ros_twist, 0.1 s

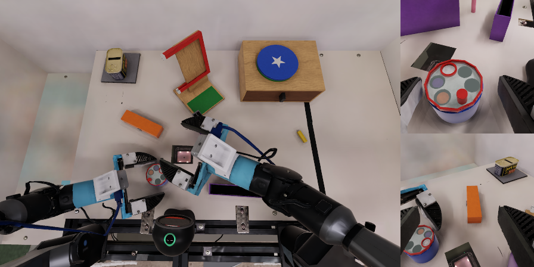R 240 34 160, 41 85 -34, 90 -43 0, 92. L 165 107 42, 24 -85 -48, -96 -29 3, 89. Camera 142 -26 585, 28 1 -96, 0 -100 -1

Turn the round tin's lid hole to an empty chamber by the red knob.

right_twist: {linear: {x: 0.000, y: 0.000, z: 0.000}, angular: {x: 0.00, y: 0.00, z: 0.00}}
right_gripper: {position: 0.093}
left_twist: {linear: {x: 0.004, y: 0.002, z: -0.064}, angular: {x: 0.04, y: 0.04, z: -0.17}}
left_gripper: {position: 0.090}
